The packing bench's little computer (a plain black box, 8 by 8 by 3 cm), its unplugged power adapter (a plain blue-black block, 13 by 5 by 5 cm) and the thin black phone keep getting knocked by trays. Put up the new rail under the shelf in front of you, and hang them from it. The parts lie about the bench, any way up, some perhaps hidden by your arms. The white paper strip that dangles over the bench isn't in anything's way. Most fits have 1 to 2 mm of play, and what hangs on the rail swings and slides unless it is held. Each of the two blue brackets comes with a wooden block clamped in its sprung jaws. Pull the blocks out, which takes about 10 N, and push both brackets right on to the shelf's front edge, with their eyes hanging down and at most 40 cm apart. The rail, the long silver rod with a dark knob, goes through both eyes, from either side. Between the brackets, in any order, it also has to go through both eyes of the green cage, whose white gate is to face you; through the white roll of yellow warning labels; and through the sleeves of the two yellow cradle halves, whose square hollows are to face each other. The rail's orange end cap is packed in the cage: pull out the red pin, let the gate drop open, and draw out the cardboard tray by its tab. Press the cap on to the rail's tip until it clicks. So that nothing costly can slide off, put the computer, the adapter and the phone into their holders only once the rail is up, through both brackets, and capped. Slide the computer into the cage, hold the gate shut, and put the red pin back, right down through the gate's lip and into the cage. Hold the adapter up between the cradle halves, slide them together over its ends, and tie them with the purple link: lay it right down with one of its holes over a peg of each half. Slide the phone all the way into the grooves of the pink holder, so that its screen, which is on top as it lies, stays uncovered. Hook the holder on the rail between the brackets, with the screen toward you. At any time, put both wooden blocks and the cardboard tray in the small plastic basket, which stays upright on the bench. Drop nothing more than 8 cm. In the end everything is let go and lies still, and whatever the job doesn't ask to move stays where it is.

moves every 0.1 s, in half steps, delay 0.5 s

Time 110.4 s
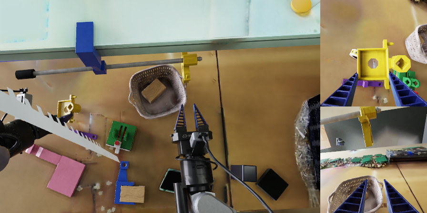C576 R521682295492503600599512507036e579673185 L420704294538575554590457497062e379631196

R480496492490494508500 L546486506500498487490e512524504
R468490492485490513500 L560484509501494483490e515532506
R464484493485488513500 L573476511502494480490
R478486499492492509500 L546486506501498489490
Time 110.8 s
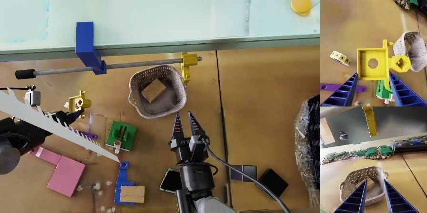C576 R517685290486513598598519512036e581672183 L431700296543571556585447501062e380634198

R479486501492492509500 L547486503501498489490
R470488497487490511500 L561484505501494485490
R466478499487490513500 L575480503500496481490
R479482501494494508500 L549486501501498489490
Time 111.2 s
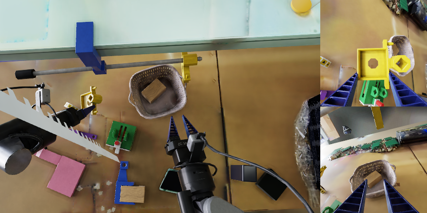C576 R512685288478522595595527516036e583671185 L442697298548566558578438505062e382639199

R495490504 L546486499501498489490
L562486496499496485490
L575482496501496483490
L549488496501498489490
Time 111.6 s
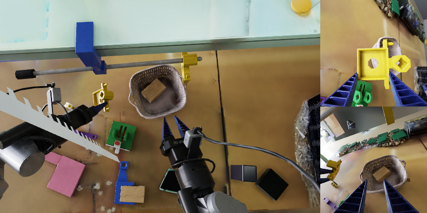C576 R506684286470529591591536519036e584670190 L454694299553560560571430507062e385644201

L547488495501498489490
L561484494499496485490
L575482490499498484490
L546488493501500489490
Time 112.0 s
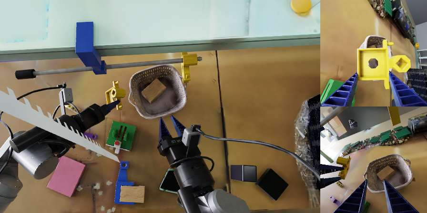C576 R504682287467529590590538520036e584670193 L465691300556555562564424510062e389650202

L546488493501498489490
L561486494499496485490
L570484489499498484490
L546488493499498492490
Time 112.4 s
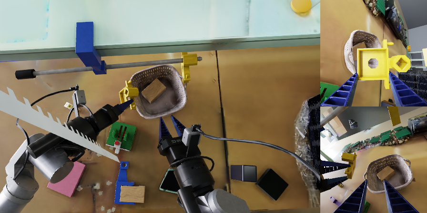C576 R504682287467529590590538520036e584670193 L476688299559550563556418512062e395656202

L538490494499498492490
L539490496501498491490
L536492494499498492490
L530492494500498494490
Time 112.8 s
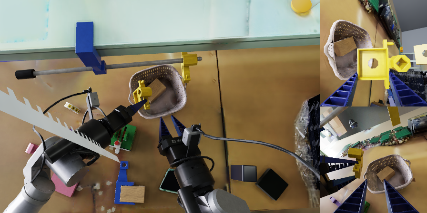C576 R504682287467529590590538520036e584670193 L486685298562545565549414513062e402662202

L522494495501500496490
L520496496499500496490
L516498497499500496490
L514498497
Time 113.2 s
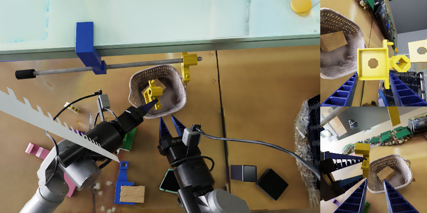C576 R504682287467529590590538520036e584670193 L496683297564540566542410514062e409668202

L510498499501500497490
L510498499e516510492
L510500499499498496490e516510492
L506500500
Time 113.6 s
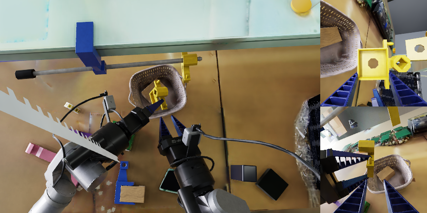C576 R504682287467529590590538520036e584670193 L500682296564538566539409514062e413670201

hold
hold
hold
hold
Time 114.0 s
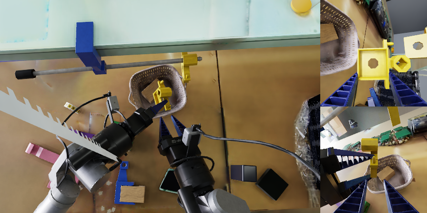C576 R504682287467529590590538520036e584670193 L503681296565537566537408514062e416671201

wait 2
R489508525498498501500
R481516551
R487508538
R491506524
R488508527
R492506520501500502464
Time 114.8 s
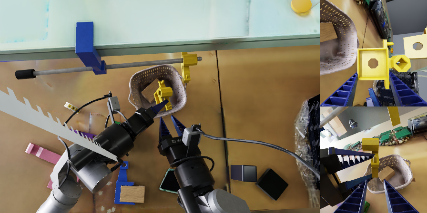C576 R504682287467529590590538520036e584670193 L503681296565536567536408515062e417672200

R497502505501500502464
R500500500500500500479
R500500500500500500485
R500500500500500500485
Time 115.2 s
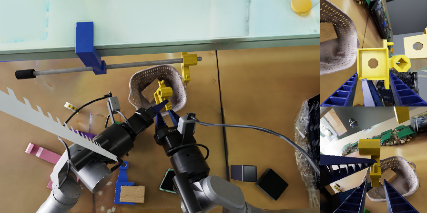C576 R501685295467530589590539521036e581670199 L503681296565536567536408515062e417672200

R500500500500500500485
L500500500500500500518
L500500500500500500518
L500500500500500500515
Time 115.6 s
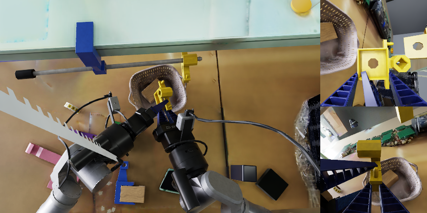C576 R500685297466529589590539521016e581670201 L503681296565536567536408515062e417672200

hold
hold
hold
hold
L491494491
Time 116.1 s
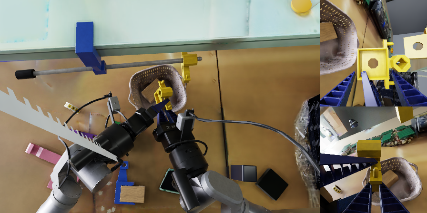C576 R500685297466529589590539521016e581670201 L503681296565536567536408515077e417672200

L481488481
L478486480
L484490484
L487492487
L488492489
L489494491
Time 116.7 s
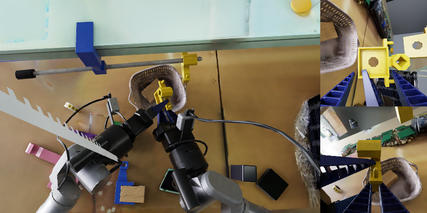C576 R500685297466529589590539521016e581670201 L502681295565536567536408515078e416671199

L491494492
L494494494
L493494492
L491496492
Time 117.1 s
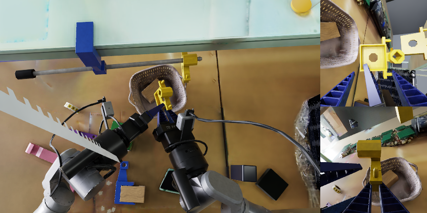C576 R500685297466529589590539521016e581670201 L499679292565536567536408515079e413670196

L494496496
L497498499
hold
hold
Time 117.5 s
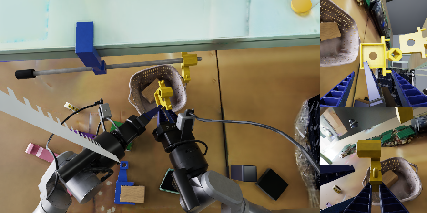C576 R500685297466529589590539521016e581670201 L498678290565536567536408515079e411670195

hold
R527504487504506494490 L475508496497496509473
R555510475509512489490 L453518491491492518472
R561514469507512489490 L448520490489490518484
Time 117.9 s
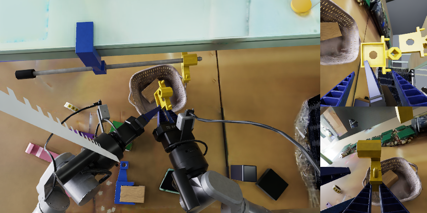C576 R500685297466529589590539521016e581670200 L497678289565536567536408515079e410670194

R564508477508512487490 L448520490489490518487
R569500485510514486490 L444520491490490520489
R568500488508514487490 L445518493490490520494
R566492503508512487490e513494468 L444514497489488518500
R566482516508512487490e513494481 L442512504491488518500
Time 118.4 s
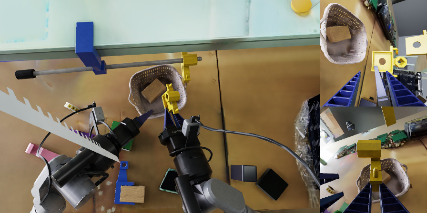C576 R508686294473527592593533517016e583670195 L491681288559545567543412521052e409669193

R568478520508512485490 L443512506491490518500
R556468530506508485490 L440510509489488518500
R547458539503506484490 L435508513489488518500
R541450541504504486490 L435510515491488518500
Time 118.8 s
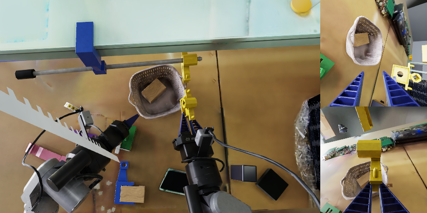C576 R521687291484523596597523511016e587669187 L479686286546558567553421532041e406667193

R525446544503502489490 L434512516489488518500
R514442548498500488490 L434510516489486518500
R508438548498498488490 L434508518489486518500e497488530
R508436550499498490490 L437514519489488518500
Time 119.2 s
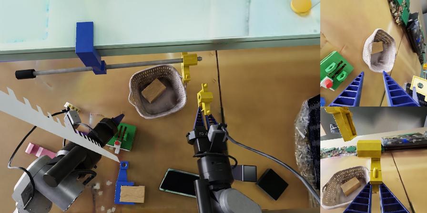C576 R534682296493521597599512504016e590667187 L466689287532569565560432543041e403664197

R504436551497498491490e495478567 L437516521489488518500
R506436549498498488490e492476566 L439518518489486518500
R505462528 L441524520487486519500
R504486511 L441532520485484520500e495476542
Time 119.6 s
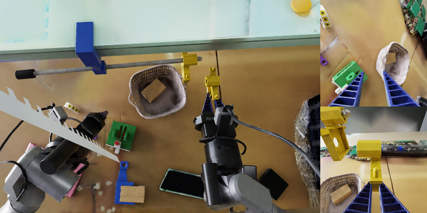C576 R538673305496524597600502504016e593664199 L453691290516577561563444554041e400661203

L451528516489488516500e492474534
L453534518487488517500
L450542521485484520500
L463536516488486515500
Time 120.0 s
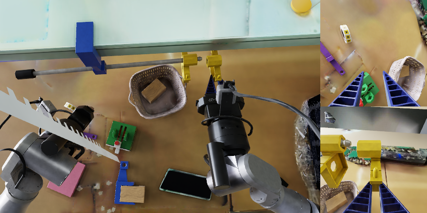C576 R539662314496526596600495506016e592660211 L440695294500583555564458564041e400658209

L465540516488486515500
L462544519487486517500e518484540
L467542515486488515500e516482541
L478520509493494511500
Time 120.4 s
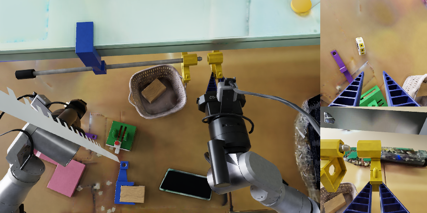C576 R539661314496526596600494506016e592659212 L429702298484587546562472574041e401655216

L485518507496494508500
L484522509494494508500
L484522509494494506500
L486516509496494506500
